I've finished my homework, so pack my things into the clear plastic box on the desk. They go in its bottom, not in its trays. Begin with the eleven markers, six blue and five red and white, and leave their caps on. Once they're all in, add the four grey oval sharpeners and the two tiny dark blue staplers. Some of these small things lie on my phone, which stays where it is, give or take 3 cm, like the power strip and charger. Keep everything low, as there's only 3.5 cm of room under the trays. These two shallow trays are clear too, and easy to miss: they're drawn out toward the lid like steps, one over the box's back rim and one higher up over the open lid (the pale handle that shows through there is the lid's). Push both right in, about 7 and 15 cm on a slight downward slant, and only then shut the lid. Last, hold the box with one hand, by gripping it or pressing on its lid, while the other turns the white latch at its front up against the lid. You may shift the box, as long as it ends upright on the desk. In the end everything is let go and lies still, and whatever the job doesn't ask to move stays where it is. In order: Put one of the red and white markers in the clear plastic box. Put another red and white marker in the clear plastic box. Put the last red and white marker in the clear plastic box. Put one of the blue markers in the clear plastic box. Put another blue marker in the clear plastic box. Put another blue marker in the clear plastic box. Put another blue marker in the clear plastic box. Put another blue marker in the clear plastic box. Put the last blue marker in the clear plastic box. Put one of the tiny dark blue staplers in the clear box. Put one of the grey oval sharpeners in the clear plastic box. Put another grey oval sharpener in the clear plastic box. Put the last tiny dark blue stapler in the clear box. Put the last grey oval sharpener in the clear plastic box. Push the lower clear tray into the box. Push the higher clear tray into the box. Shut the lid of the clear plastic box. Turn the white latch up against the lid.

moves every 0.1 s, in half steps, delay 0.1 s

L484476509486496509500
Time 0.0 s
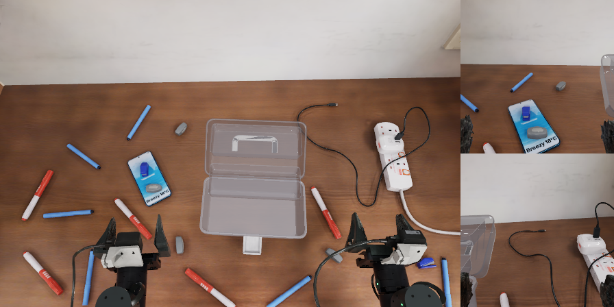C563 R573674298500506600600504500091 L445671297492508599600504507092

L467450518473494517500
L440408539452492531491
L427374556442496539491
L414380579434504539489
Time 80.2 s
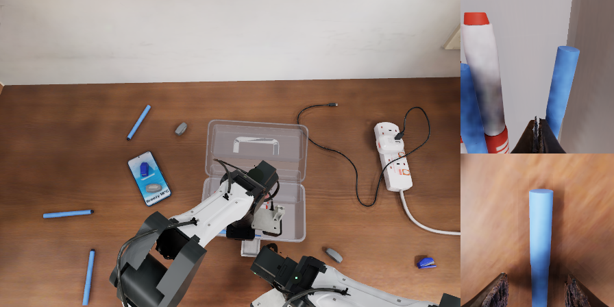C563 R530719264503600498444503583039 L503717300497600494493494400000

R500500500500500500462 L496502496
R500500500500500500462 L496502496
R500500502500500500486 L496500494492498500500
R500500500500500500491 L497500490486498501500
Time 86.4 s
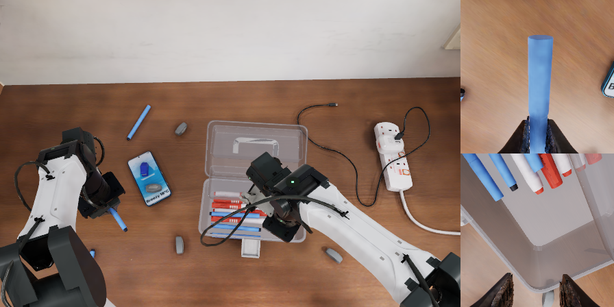C563 R531694299505600503560494579033 L423699312500600491584504555011

R644500463503622516506 L659438484503644490491
R642504463503622516508 L659440482503644488491
R642508463503620514506 L659440484503642486491
R640508465505618514508 L662440492505642484491
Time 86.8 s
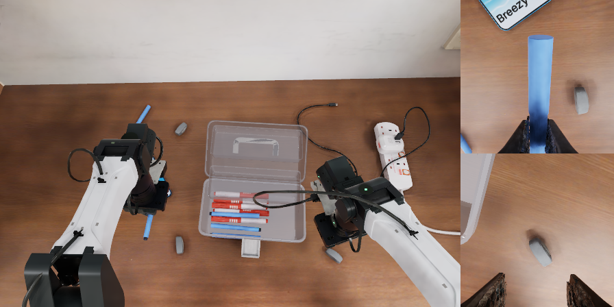C563 R558695292503600500597497524043 L451693309496599488598502482011

R640510465505616512505 L666442497507642482491
R640510467505614510508 L668462493503642480491
R641512469504612508506 L668486487497642480491
R641512469504612506508 L655512482493638482491
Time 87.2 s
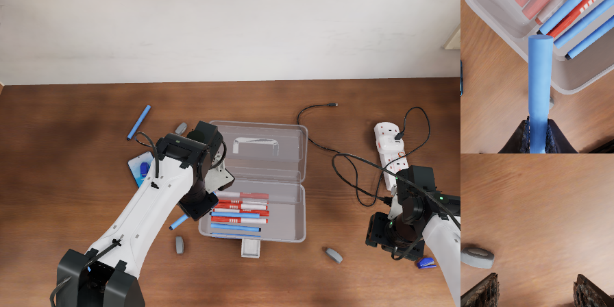C563 R585697286500600499591499458053 L479688307493600494559499419011

R643518469502612506505 L645524480493636482491
R631530475500602506507 L599552487493594482491
R624534488504594502505 L562574495497556482491
R578554502508560498500 L521582489493526486491
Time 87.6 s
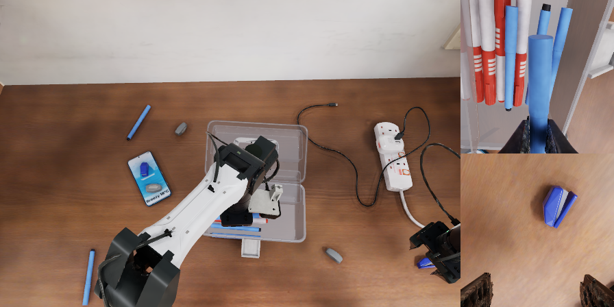C563 R608702279497600496550498413062 L499696304493600496502496400011

R536574508508532498500 L501582478490514493491
R502576504504512502500 L497570478490508493491
R484576493498506506500 L497558478492506492491
R488546495 L499532484494504492491
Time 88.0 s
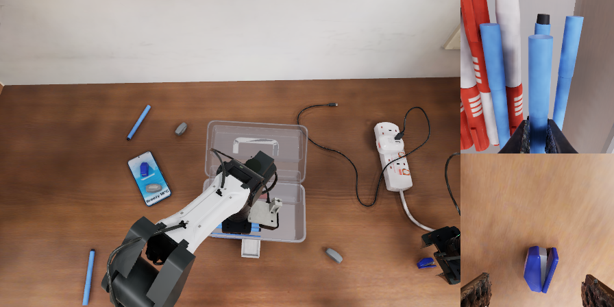C563 R616714280499600500533500405063 L499710302493600495495495400011

R490520497 L503512488493502490491
R492504498 L508498494495502490491
R494502500 L508496494495500490491
R494502500 L508496494495500490491
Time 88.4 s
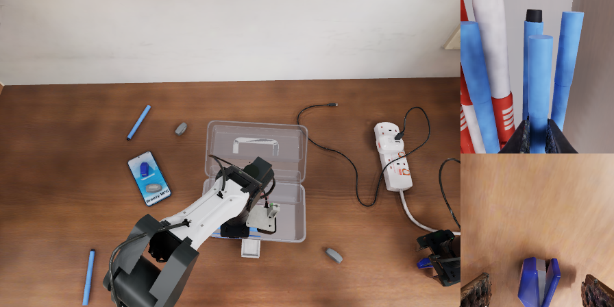C563 R616718280498600499532499405063 L498713301493600495494494400011

R494502500 L508494494495500490491
R494502500 L508494496495502490491
R496500502 L508492498498502492491
R498498502 L506494498
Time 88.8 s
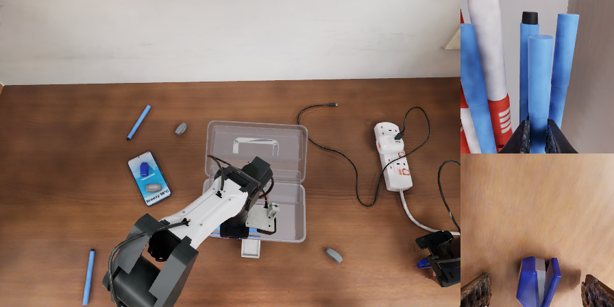C563 R615719279498600499531500405063 L499713300495600493494492400011

R500496502 L504494500
R502496502 L502494502
R502496502 L500492502
R502496502 L500492502
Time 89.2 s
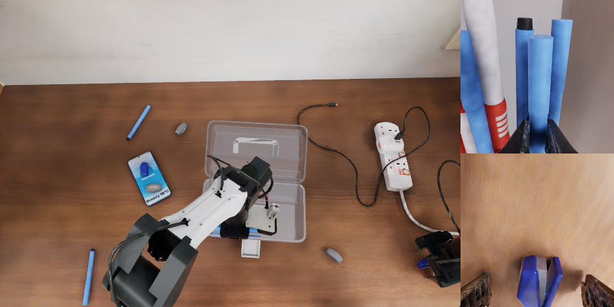C563 R615719279497600499531500405063 L499713300496600492493491401011

R502496502 L500492504
L500494502
hold
hold
hold
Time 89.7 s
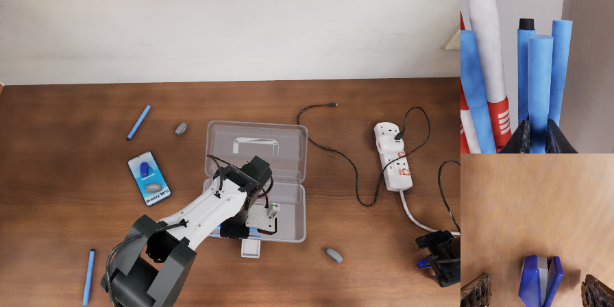C563 R615718280498600500531501405063 L499713300497600492493492401011

hold
hold
L498500502500498500514
L498500500500498500509
L500500502500498500506
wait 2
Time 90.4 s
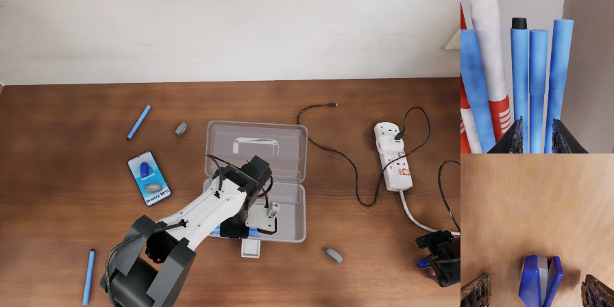C563 R615718280498600500531501405063 L499713300497600493493492401020

hold
hold
L504476504
L510450505
L519408511
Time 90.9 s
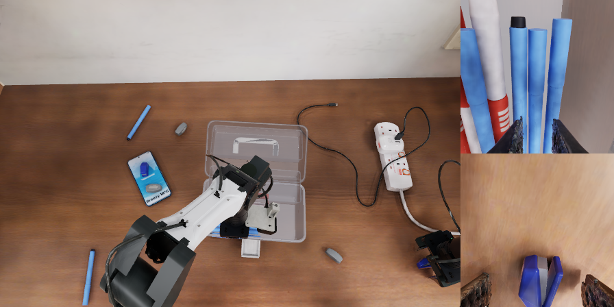C563 R615718280498600500531501405063 L499711300496600491494491401020

L527382517506500498500
L502374540514490493500
L471382564520478491500
L428418584523464489505
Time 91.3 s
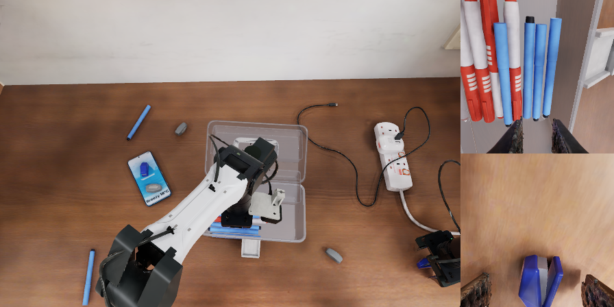C563 R615718280498600500531501405063 L500694303497600493497493400020

L399448601527454489505
L385478604525450489506
L385498604525452487500
L385518596523452485500
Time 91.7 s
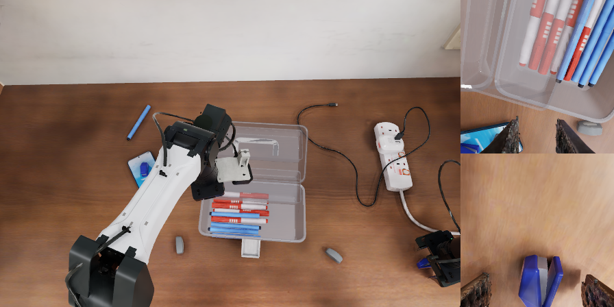C563 R615718280498600500531501405063 L483685321505599509524507403026

L386534588519454483500
L392540584517456477505
L396548583515456473505
L400562583510458467505
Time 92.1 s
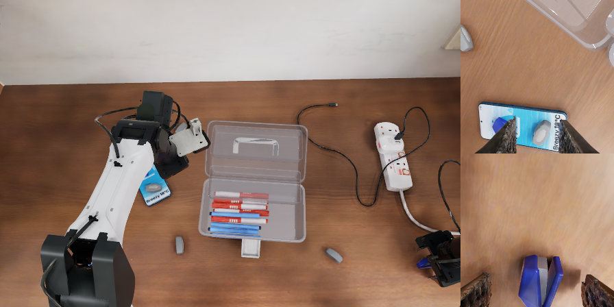C563 R615718280498600500531501405063 L461686340509595530551521417030

L402576583506458464500
L406578583504460462500
L407568591508460460500
L407554603514460457506
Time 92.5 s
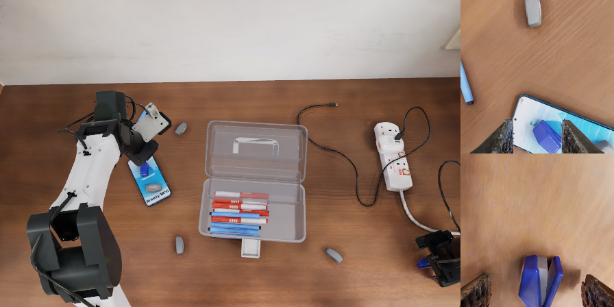C563 R615718280498600500531501405063 L441696355514590541574517435033

L405546607516460453506
L423556604512466455505
L443568601508470460500
L488582587504484470500
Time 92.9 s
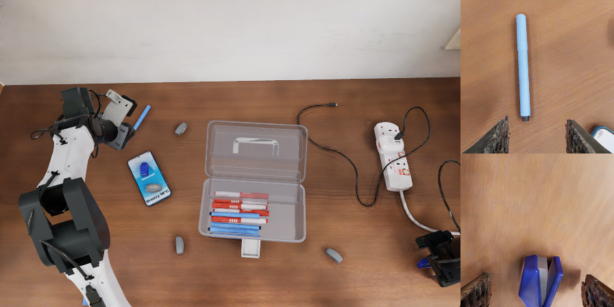C563 R615718280498600500531501405063 L422702373520582553589508455040

L520590573501494480500
L533582556497500488500
L535572550498500492500
L534548536
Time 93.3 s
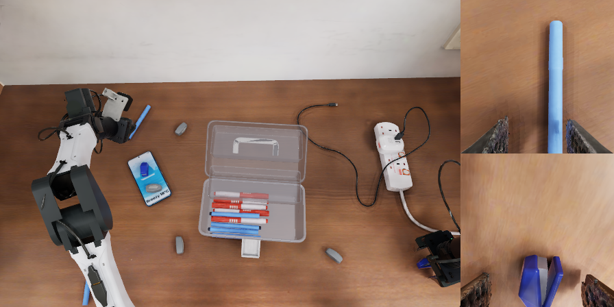C563 R615718280498600500531501405063 L419714383523580556593500462040

L527532523
L519522513
L515520513
L515522511
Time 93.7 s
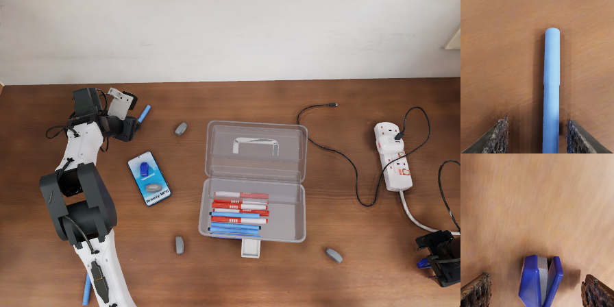C563 R615718280498600500531501405063 L421716385524580556593499462040

L515522511
L514524505
L512518501
L508512500
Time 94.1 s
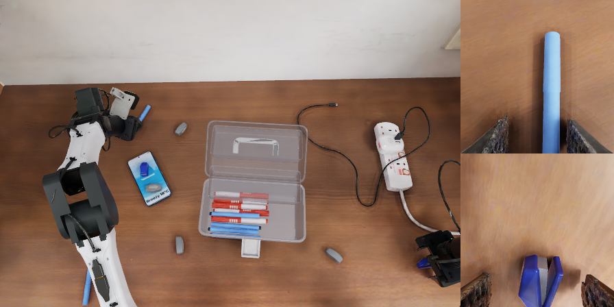C563 R615718280498600500531501405063 L422717387524579556592499462040

L506510498
L504510498
L504510496
L504510496
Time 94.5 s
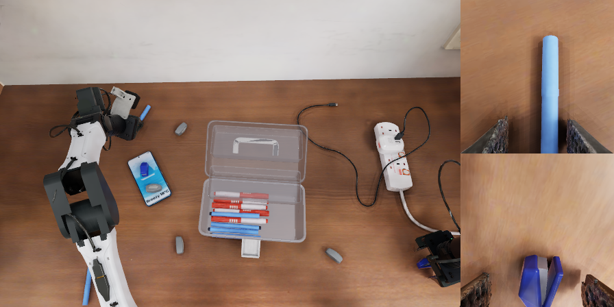C563 R615718280498600500531501405063 L422717387524579556592499461040

L504510496
L502510496
L502510496
L504510496
L502510496
L502510496
L502510496
L502510496
L510508493498502500483
L517506489498502500483
L517506487498502500468
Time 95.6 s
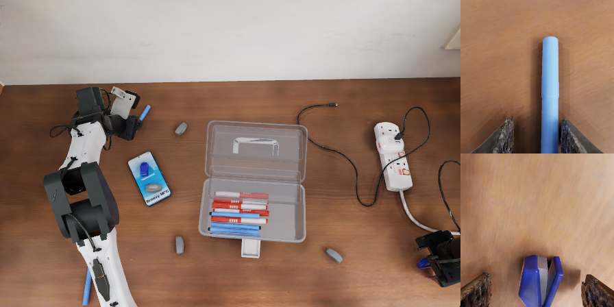C563 R615718280498600500531501405063 L423717388525579557592499461028

L515506485496500498476
L507506484494498500490
L507506484494498500490
L507506484494498500490
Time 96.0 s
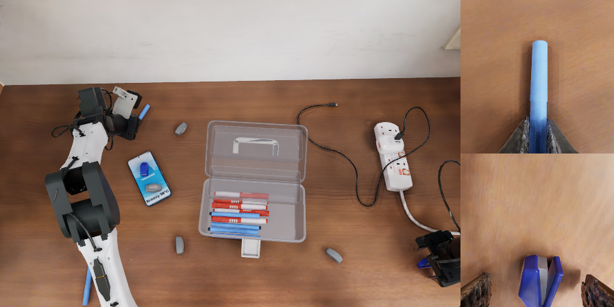C563 R615718280498600500531501405063 L424717388525578558592499460011

L505476484494498500490
L503448484494498500490
L528406461496510506490
L549368439501522512490
L570346420509536520490
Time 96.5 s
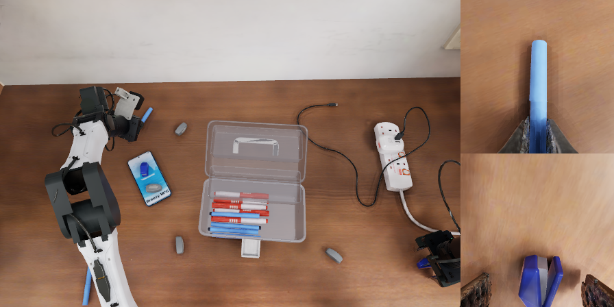C563 R615718280498600500531501405063 L428716383529581550591493459011

L578326418521544523490
L580320414527550525490
L581328408527552523490
L583342404527552521490
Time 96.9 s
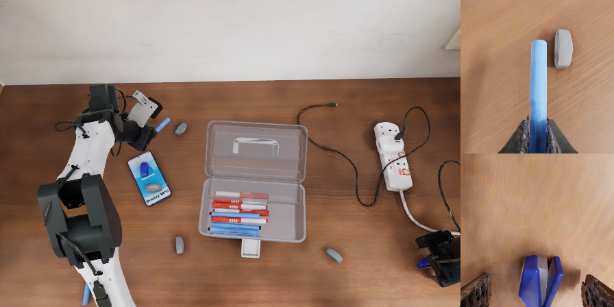C563 R615718280498600500531501405063 L444701367534585541580498440011

L585352401525552519490
L589360397527552517490
L591366395529552515490
L594394387529556513490
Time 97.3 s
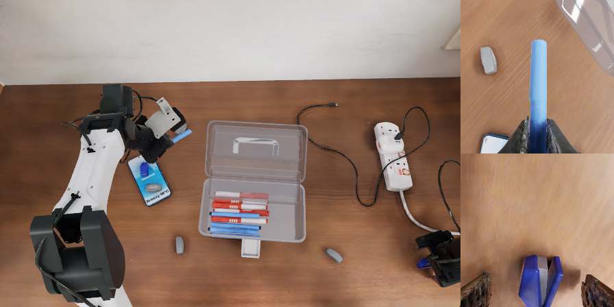C563 R615718280498600500531501405063 L458687351538586535563504422011

L598420381529560511490
L600458375526558509490
L600482375524554507490
L598496379526550503490
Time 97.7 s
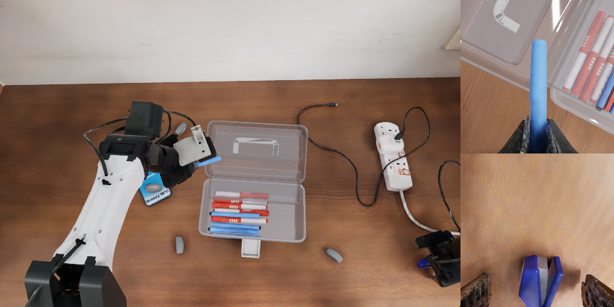C563 R615718280498600500531501405063 L478680328544586526532512406011

L594500385528550503490
L587512391528548501490
L581522402528548501490
L545546442524530499490
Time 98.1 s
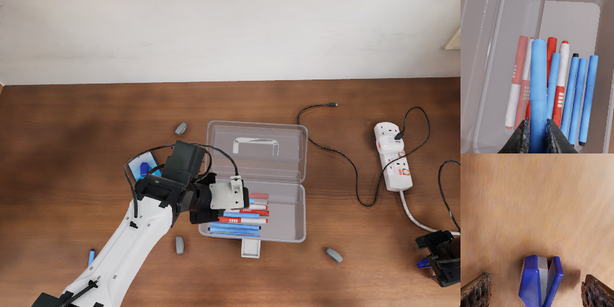C563 R615718280498600500531501405063 L497688307550585518503519402011

L513564481520514499490
L486566509514502501490
L479566517510500501490
L477554519510498501490
